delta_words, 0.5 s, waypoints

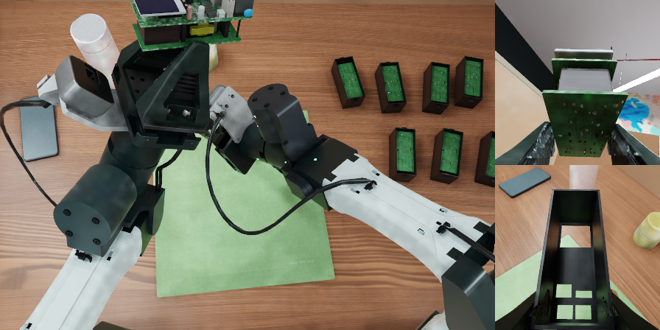R -47 688 321, -66 57 48, 55 -5 83, 40. L -50 321 237, 47 -78 41, 37 -24 -90, 34. Camera 863, 0 94 35, 100 -1 0

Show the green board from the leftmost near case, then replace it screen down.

R left 37 down 80 away 4 tipnear 4 cw 3 close 10 L right 1 down 2 away 2 tipaway 0 close 11
